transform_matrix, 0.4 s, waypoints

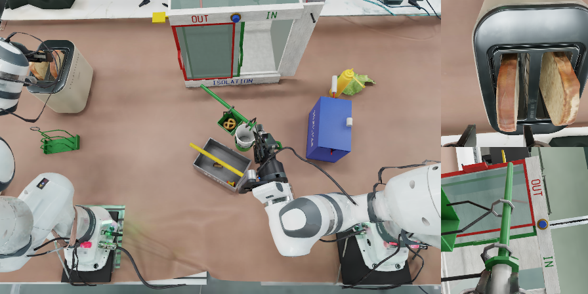R 258 -73 309, 98 20 -5, 8 -17 98, 18. L 557 666 277, 56 -1 -83, 5 100 2, 43. Camera -50 34 1037, 33 1 -94, -1 -100 -1
right matrix: -0.184 0.081 0.980 0.258 0.965 -0.174 0.196 -0.073 0.186 0.981 -0.046 0.309; gripper: 0.018
left matrix: -0.824 0.046 0.564 0.557 0.047 0.999 -0.014 0.666 -0.564 0.015 -0.825 0.277; gripper: 0.043

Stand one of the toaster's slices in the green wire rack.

right matrix: -0.174 0.083 0.981 0.258 0.968 -0.167 0.186 -0.074 0.179 0.982 -0.052 0.309; gripper: 0.000
left matrix: -0.820 0.025 0.572 0.564 0.020 1.000 -0.016 0.668 -0.572 -0.002 -0.820 0.270; gripper: 0.044
